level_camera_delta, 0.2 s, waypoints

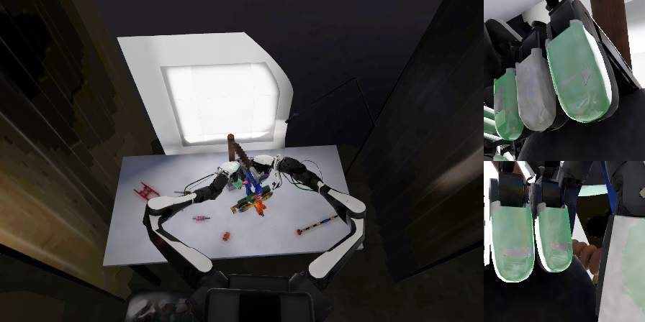R 39 1125 659, -85 18 -49, 49 -6 -87, 12, tips 45 96 71, 49 57 76, 24 79 11, 36 79 -5, 51 78 -21. L 6 1196 698, 78 62 1, -4 3 100, 28, tips 21 -102 67, 22 -46 71, 16 -78 7, 32 -76 -5, 50 -74 -17. Camera 1306, 0 83 56, 100 0 0

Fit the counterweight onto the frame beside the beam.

R500496503500500500488t500500500i500500500 L500498498492500509487t500500500
